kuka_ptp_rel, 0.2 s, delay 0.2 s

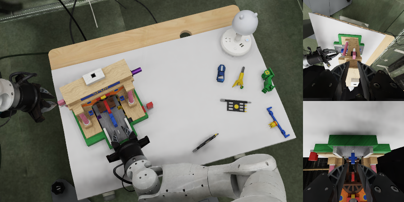R joints -68 -63 2 -88 -129 11 55, 379 -3 99, 85 17 -49, -20 98 0, 25. L joints 29 -39 -23 -84 160 -36 63, 472 157 282, 12 -46 -88, 97 25 0, 21. Camera 83 -37 1230, 31 -8 -95, -26 -96 0

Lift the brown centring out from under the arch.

R: GRIP(26.0)
L: PTP_REL {A1 8.17, A2 0.90, A3 -6.02, A4 -7.89, A5 -7.48, A6 -9.74, A7 -13.78}
L: GRIP(34.0)
